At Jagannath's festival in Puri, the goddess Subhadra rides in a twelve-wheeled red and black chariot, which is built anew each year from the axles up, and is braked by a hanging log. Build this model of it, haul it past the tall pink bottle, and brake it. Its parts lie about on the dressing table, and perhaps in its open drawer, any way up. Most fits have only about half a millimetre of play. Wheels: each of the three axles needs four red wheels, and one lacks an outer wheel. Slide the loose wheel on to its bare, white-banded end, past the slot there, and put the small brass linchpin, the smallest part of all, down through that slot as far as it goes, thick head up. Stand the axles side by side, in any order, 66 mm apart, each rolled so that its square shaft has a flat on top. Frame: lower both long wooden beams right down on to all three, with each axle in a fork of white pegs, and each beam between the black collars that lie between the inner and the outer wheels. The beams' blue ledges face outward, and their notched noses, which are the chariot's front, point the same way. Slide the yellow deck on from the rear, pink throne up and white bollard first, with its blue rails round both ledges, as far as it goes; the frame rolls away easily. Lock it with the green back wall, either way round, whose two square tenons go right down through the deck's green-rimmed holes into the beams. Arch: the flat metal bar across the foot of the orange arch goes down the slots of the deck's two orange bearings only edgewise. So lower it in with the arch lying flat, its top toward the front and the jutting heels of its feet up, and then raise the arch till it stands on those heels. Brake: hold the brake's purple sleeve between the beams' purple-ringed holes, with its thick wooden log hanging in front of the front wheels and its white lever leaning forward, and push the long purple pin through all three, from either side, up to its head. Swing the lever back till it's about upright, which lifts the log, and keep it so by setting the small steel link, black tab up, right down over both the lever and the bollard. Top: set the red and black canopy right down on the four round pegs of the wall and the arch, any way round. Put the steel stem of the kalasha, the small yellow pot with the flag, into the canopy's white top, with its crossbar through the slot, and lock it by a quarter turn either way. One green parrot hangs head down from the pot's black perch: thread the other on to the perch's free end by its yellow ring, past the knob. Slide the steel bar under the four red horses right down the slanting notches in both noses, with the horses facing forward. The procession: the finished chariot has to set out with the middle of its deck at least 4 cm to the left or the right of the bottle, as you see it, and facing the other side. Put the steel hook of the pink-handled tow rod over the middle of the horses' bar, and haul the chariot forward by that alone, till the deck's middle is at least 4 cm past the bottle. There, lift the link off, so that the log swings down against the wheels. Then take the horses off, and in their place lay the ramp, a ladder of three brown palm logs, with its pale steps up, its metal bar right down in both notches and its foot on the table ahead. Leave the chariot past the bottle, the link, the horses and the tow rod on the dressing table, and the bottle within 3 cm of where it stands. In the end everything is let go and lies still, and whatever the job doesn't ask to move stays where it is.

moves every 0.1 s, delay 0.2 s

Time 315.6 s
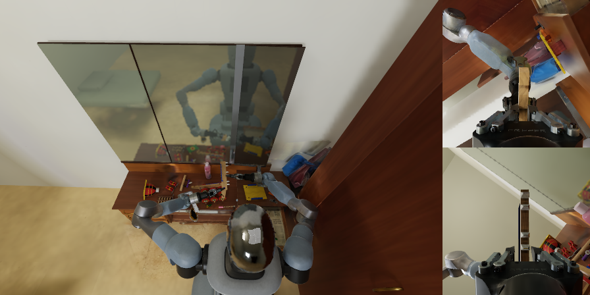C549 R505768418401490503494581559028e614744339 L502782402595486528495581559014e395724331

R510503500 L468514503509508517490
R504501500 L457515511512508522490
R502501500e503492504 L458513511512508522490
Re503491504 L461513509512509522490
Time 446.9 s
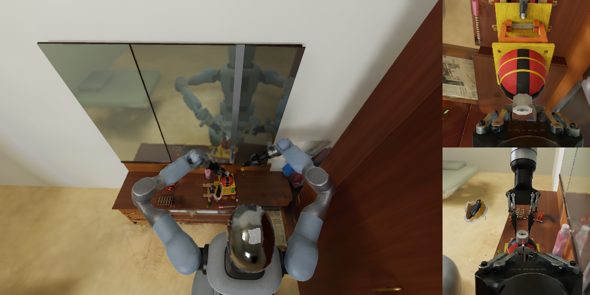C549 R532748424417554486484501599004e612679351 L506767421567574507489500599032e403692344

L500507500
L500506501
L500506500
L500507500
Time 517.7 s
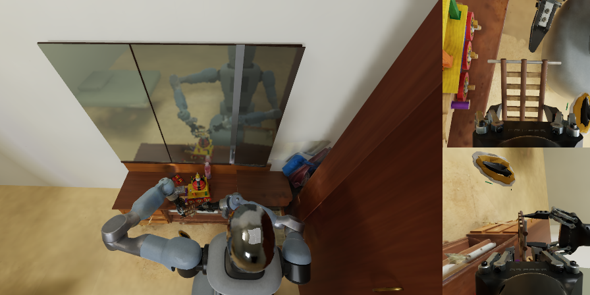C549 R453802372412548506453413514028e599766327 L432812369528595484514479403070e379708304

L502501499
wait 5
R493503500
R486507500500500498500
R483509500
R485509502500500498500
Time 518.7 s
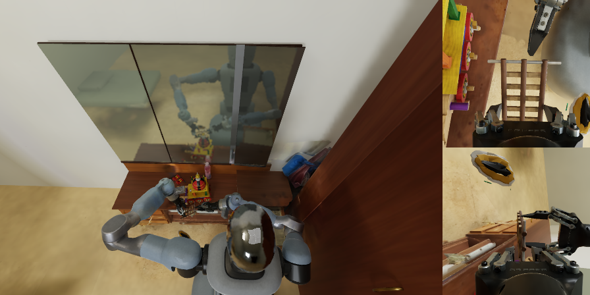C549 R451803372413548506453413514028e598767327 L432812369528595483514479403070e379709304

R487510503
R487509503
R491507502
R495505502
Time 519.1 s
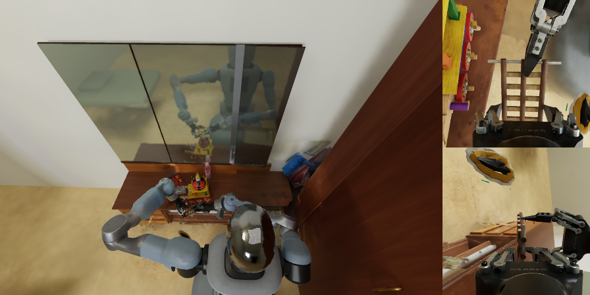C549 R444806372414550506451414513028e592768329 L432812369528595483514479403070e379709304

R499503502500501500472
R500501501500500500472e502497503
R500501500500500500482e502496504
R500500500500500500488
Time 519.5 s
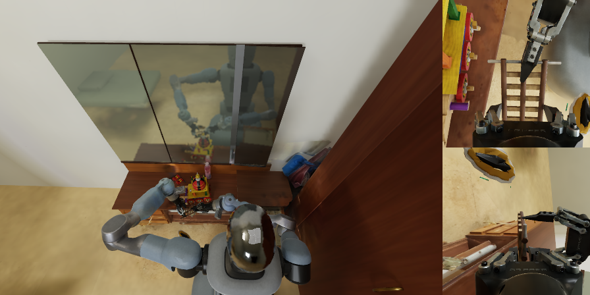C549 R442807372414550506451414513015e589768330 L432812369528595483514479403070e379709304

R500500500500500501488
R500500500500500501488
hold
hold
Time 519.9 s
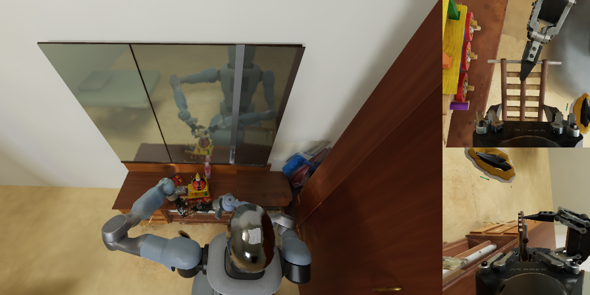C549 R442807373414550506451414513012e590768330 L432812369528595483514479403070e379709304

hold
hold
L500500500500500500523
L500500500500500500523
L500500500500500500520
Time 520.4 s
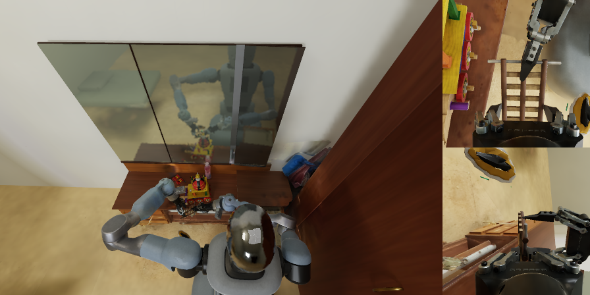C549 R442807373413550506451414513012e590768330 L432812369528595483514479403071e379709304

L499500500500500500506
hold
hold
hold
